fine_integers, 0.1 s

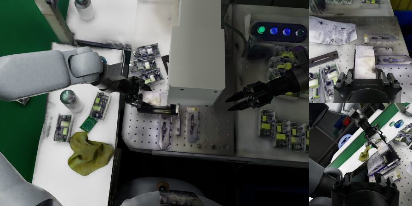R 367 -162 186, -33 87 -36, 69 -4 -72, 57. L 406 81 64, 0 -63 -78, -100 0 0, 51. Camera 95 44 973, 31 3 -95, 8 -100 0
36710,-16227,18630,-16910,-9702,-2123,5723,40560,8132,6439,18282,-18302,6482,5088

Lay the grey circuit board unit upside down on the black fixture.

36772,-16255,18656,-16900,-9686,-2132,5746,40525,8010,5823,18260,-18290,6464,3636
